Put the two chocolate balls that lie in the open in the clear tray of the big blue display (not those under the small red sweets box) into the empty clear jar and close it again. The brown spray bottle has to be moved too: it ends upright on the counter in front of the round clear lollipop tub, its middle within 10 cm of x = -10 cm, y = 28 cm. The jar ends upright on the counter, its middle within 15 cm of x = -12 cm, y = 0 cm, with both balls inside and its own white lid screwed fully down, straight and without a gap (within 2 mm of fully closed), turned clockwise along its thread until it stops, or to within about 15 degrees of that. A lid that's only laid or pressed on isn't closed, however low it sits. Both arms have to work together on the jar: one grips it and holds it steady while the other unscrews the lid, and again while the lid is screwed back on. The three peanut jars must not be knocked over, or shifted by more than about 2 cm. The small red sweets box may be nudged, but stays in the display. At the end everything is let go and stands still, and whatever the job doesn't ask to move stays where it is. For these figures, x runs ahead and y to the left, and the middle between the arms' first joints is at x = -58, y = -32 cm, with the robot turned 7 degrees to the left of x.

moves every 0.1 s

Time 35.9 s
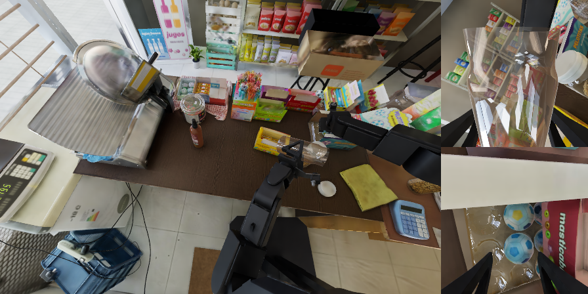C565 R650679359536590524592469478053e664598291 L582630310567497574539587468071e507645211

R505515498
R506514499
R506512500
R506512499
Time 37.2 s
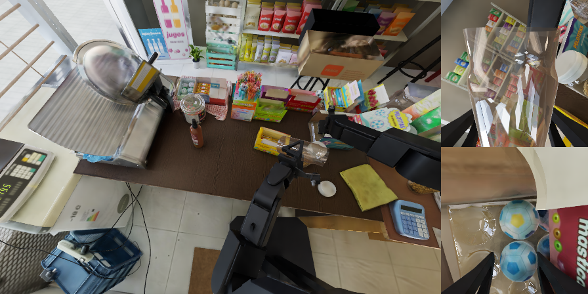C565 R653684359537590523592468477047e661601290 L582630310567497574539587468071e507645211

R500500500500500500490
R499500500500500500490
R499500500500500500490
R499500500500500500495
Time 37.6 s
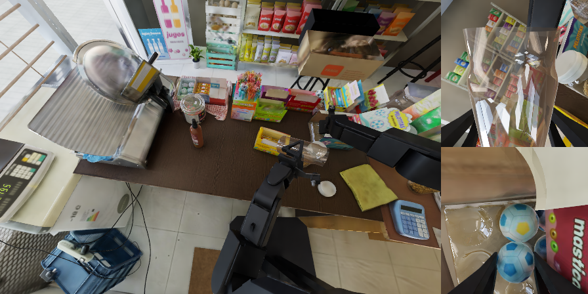C565 R653684359537590523592468477041e661601290 L582630310567497574539587468071e507645211

R499500500500500500495
R495493499500500500495
R492486499500500500505
R488476501
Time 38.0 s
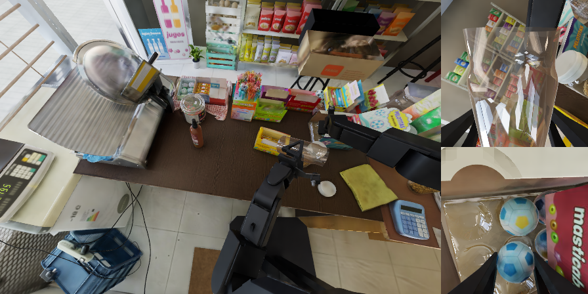C565 R651684357537590521592468475041e661601290 L582630310567497574539587468071e507645211

R490468502
R495451501502497499500
R501440498502499499500
R497434493505495500500e538467504
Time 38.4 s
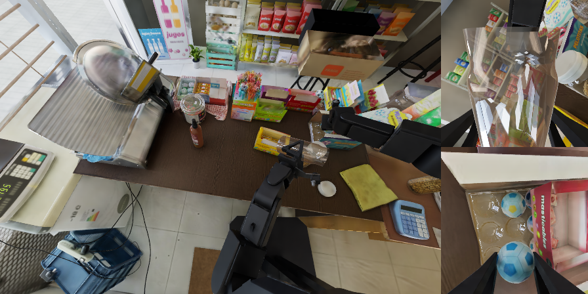C565 R645666354537591521592469475041e668592292 L582630310567497574539587468071e507645211

R489435486506492502500e536467502
R480450467506487509500
R478455460509482511500
R478462450509479513500
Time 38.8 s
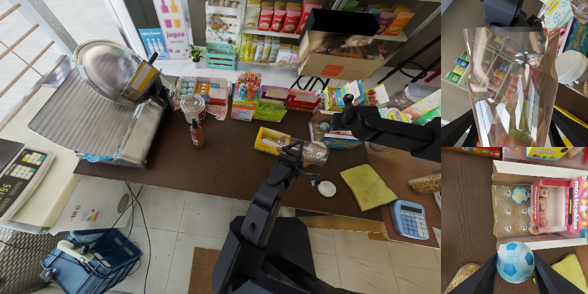C565 R637647342522591534597480489041e683585290 L582630310567497574539587468071e507645211

R476463447510478514500
R475465444510478515500
R476468441508479514500
R478467443509480514500
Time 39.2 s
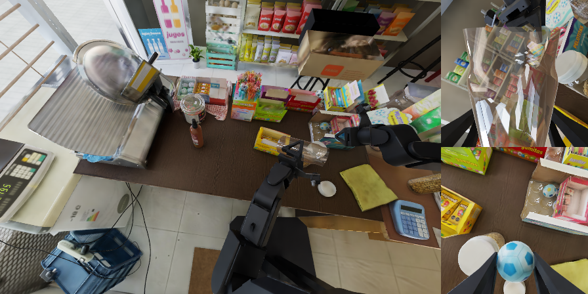C565 R625634323493587550599499516041e695587284 L582630310567497574539587468071e507645211

R478465445510480514500e523516482
R480467443509480514500e520519482
R480470442508481514500
R481467445509481514500
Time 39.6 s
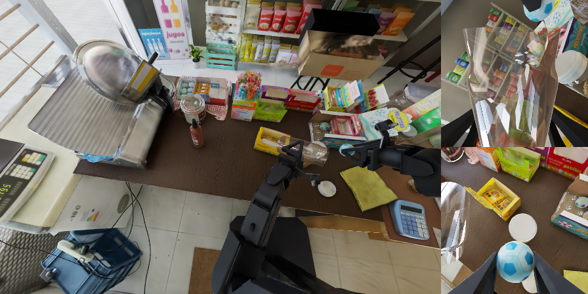C565 R613622302463575555589513543041e700594279 L582630310567497574539587468071e507645211

R480466446509481514500
R485474457507486511500
R486481467506488508500e498519492
R482495486504492505500e493524493
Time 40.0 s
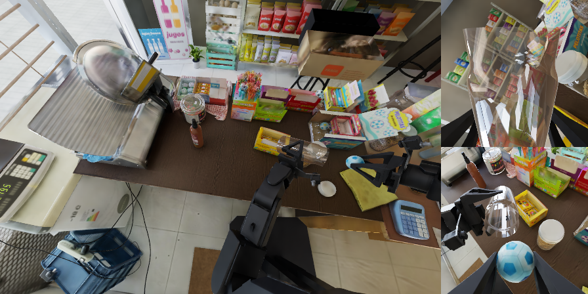C565 R606612288443562554577518561041e700599276 L582630310567497574539587468071e507645211

R477509498500496504500
R479511512
R484514518
R488513516
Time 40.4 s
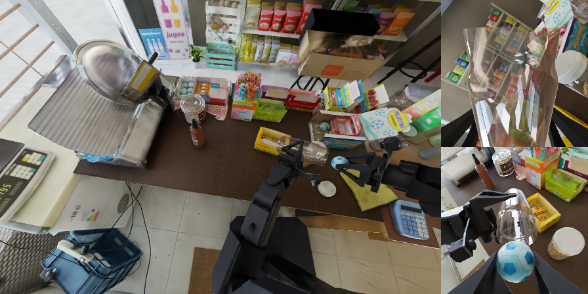C565 R597616290439560552574520564041e694606276 L582630310567497574539587468071e507645211

R491511513
R492508511
R492508510e494510497
R492508510e494511496
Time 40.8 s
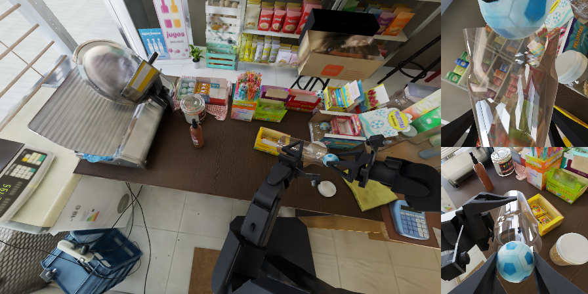C565 R593619294439560552574520564041e692609276 L582630310567497574539587468071e507645211

R493508511
R497504508
R500501505
R501500502
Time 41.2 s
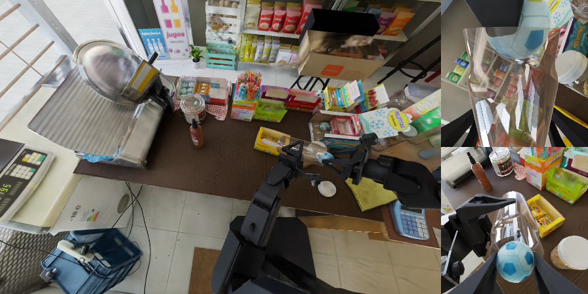C565 R592621296440561552575520563041e690610276 L582630310567497574539587468071e507645211

R501500502
R501500502
R501500502
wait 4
R501500502500500500514
R502500502500500500505
R503500502499500500506
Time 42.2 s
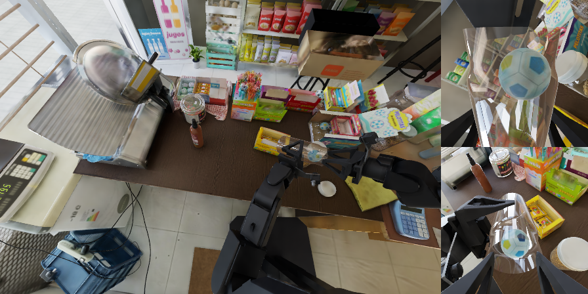C565 R592620296440560552575520563048e690610276 L582630310567497574539587468071e507645211

R502501501
R502501501
R502501500
R502501500
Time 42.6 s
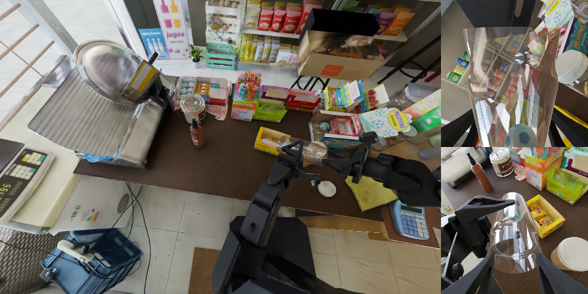C565 R592620297439561552575521563049e691610276 L581630310567497575539587469071e507645211

R502501500
R509496495
R515491489
R523483483
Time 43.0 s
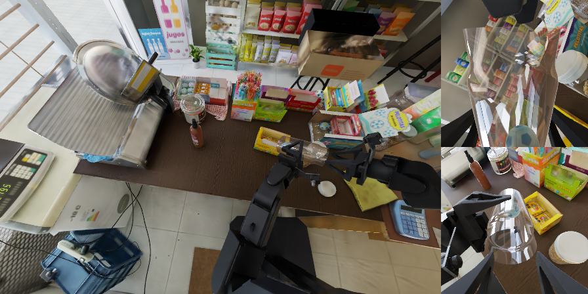C565 R596620294441562551576521562050e693609275 L582630310567497575539587469071e507645211

R526478479
R524484491502502499505
R520492504502505497504e510495496
R519508522499510494500e506498497
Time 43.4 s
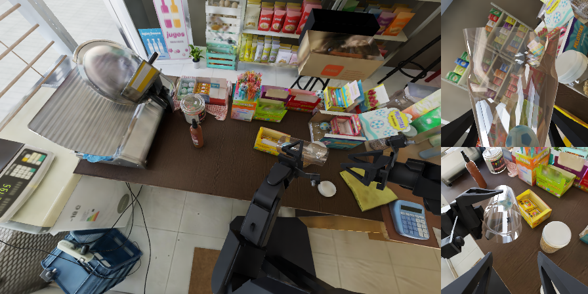C565 R604616292445563554579519559053e698606274 L582630310567497575539587469071e507645211

R523520537496515492500
R529531549495520489500
R531530554496521488500
R531529556497521487500
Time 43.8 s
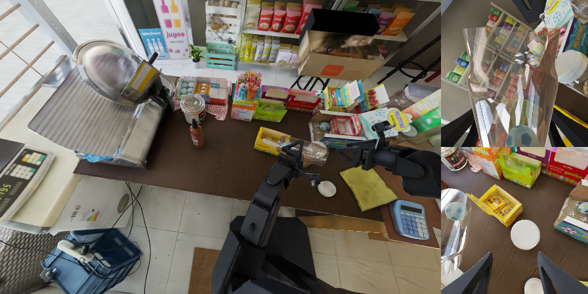C565 R615626309468573560593512535053e699605274 L582630310567497575539587469071e507645211

R532530555496521487500
R529530554496520487500
R526529553496520488500
R523529553496519488500
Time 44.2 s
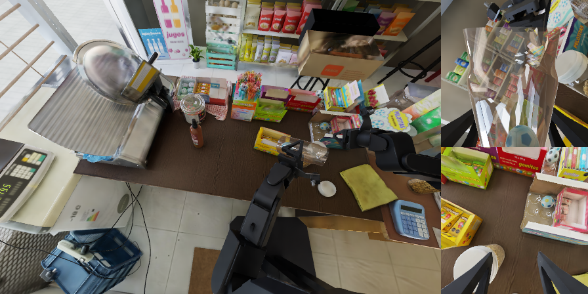C565 R629638329498580560600497507053e695601278 L582630310567497575539587469071e507645211

R525529553496520488500
R527529553495521488500
R526529553495520488500
R523529548496517489500
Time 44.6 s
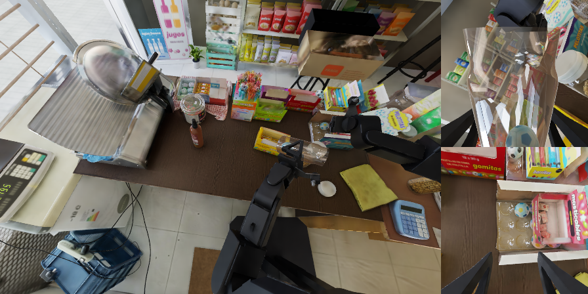C565 R640651348525583550597482482053e685601284 L582630310567497575539587469071e507645211

R522531543497516491500
R516533533498511494500
R510535525498507497500
R505535512497504499500
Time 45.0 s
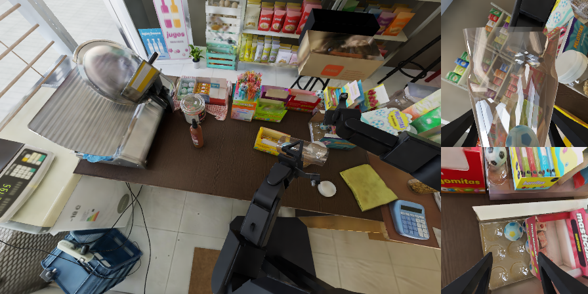C565 R646662362536581546593475472053e673604287 L582630310567497575539587469071e507645211

R503530506497503500500
R499515503
R497505500
R493501499
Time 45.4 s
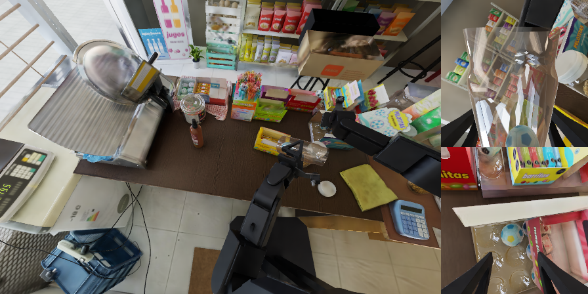C565 R648668363538582544592474470053e670607286 L582630310567497575539587469071e507645211

R492500499
R493500499
R496500500
hold
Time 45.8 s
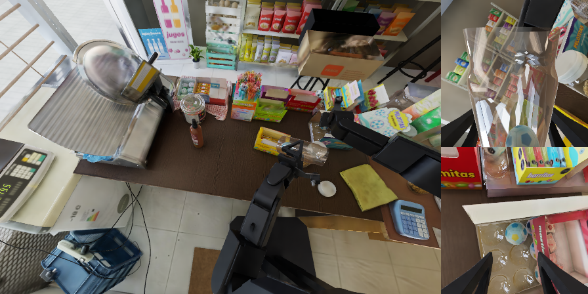C565 R646668363537582544592474471053e669607286 L582630310567497575539587469071e507645211

hold
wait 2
R502507503
R505514506
R509522505
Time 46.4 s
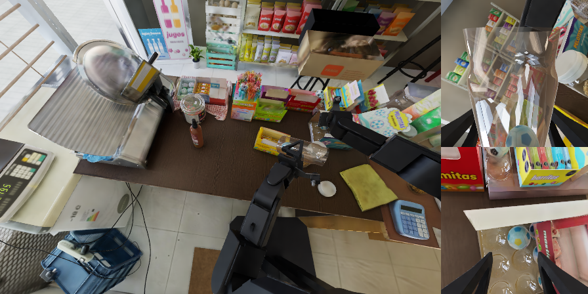C565 R647671365536582545593475472053e667608286 L582630310567497575539587469071e507645211

R512526505
R511523504
R510517503
R508514502
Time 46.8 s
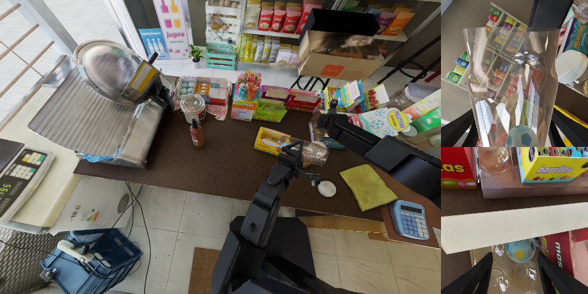C565 R649678367536582544592475471053e663609286 L582630310567497575539587469071e507645211

R507513502
R507513502
R507512502
R507511502
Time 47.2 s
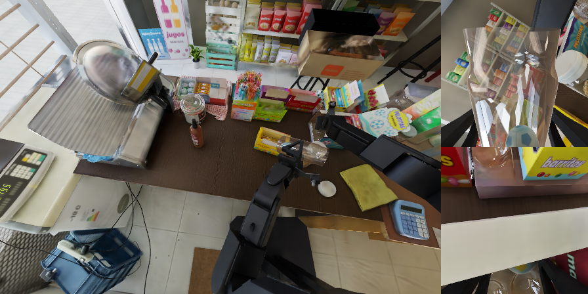C565 R651683368536582544592475471053e660610286 L582630310567497575539587469071e507645211

R507509503
R506504503
R504500502
R503496503
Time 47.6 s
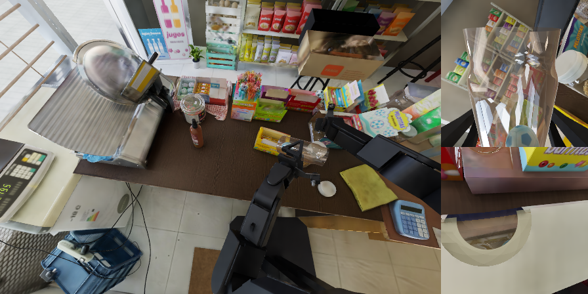C565 R652686368537583543592474471053e657610286 L582630310567497575539587469071e507645211

R501495503
R500495504
R501495504
R500495503501500500495
R500496503501500500495
R501497502501500500490
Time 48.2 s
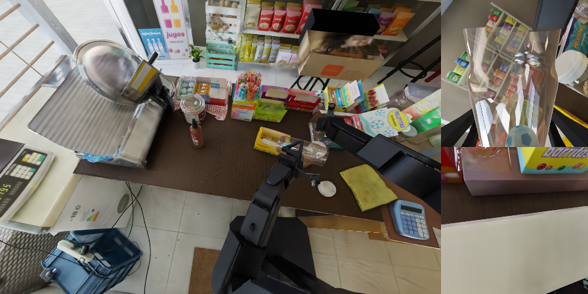C565 R653686368537582543592474471047e657610287 L582630310567497575539587469071e507645211

R501498501501500500490
R501499501501500500490
R500500501500500500490
R501500500500500500490
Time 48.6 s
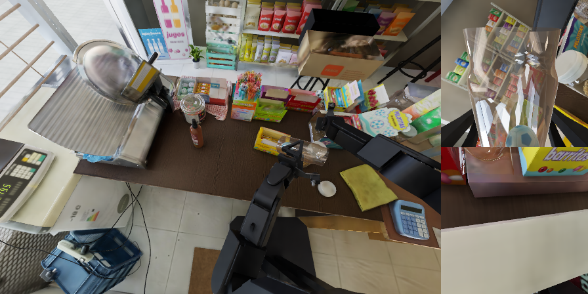C565 R652685369536582544592475471041e657610287 L582630310567497575539587469071e507645211

R503499500500501500495
R502500500500500500495
R497493498500500500495
R493486496500500500505
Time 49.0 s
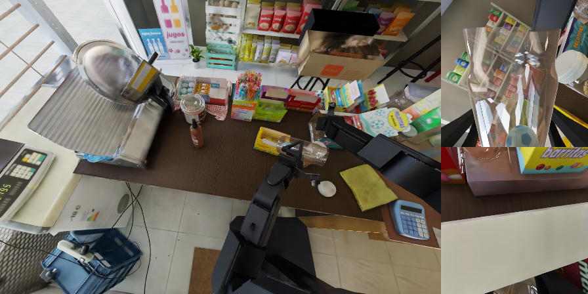C565 R651683368537583542592475469041e658609286 L582630310567497575539587469071e507645211

R490478495
R490476491
R488463484501497499500
R487452478501497499500
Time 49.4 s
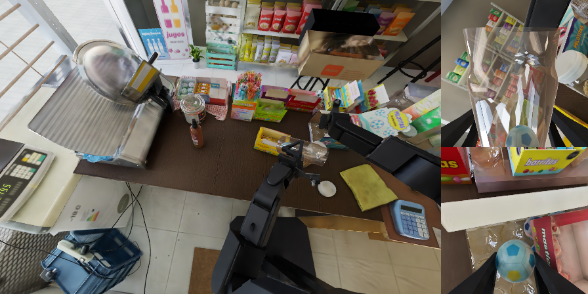C565 R649672362538583540591474467041e667608286 L582630310567497575539587469071e507645211

R480444476504492501500
R477442472505489503500e536482500
R473453460505483506500e541489493
R471464451504480510500
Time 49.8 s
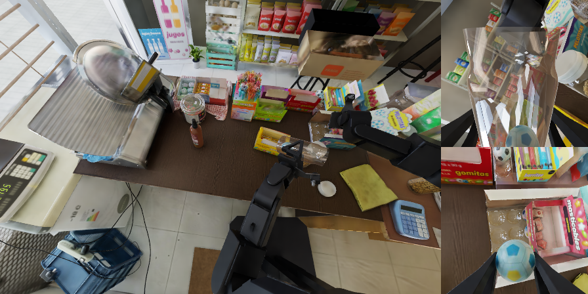C565 R640651350527583549596481478041e682602284 L582630310567497575539587469071e507645211

R472468445504478510500
R472469443505477511500
R471471440505477511500
R473473438504478511500
